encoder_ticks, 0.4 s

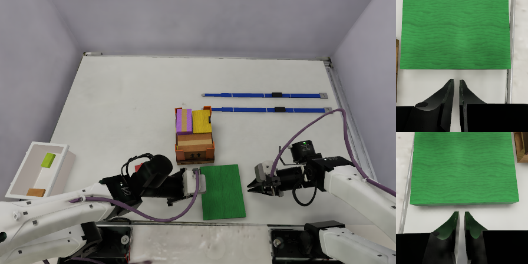R joints 8 73 26 -37 -59 -84, 148 -156 53, -7 86 -51, 100 9 1, 8. L joints -55 74 24 9 24 20, 134 22 52, 7 -80 -59, -100 -9 0, 6. Camera 9 3 706, 45 1 -89, 2 -100 -1
2135,2876,2347,1623,1378,1096,8,1422,2895,2324,2148,2321,2278,6

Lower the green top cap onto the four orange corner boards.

2158,2909,2312,1762,1381,1160,7,1420,2956,2313,2242,2326,2280,6
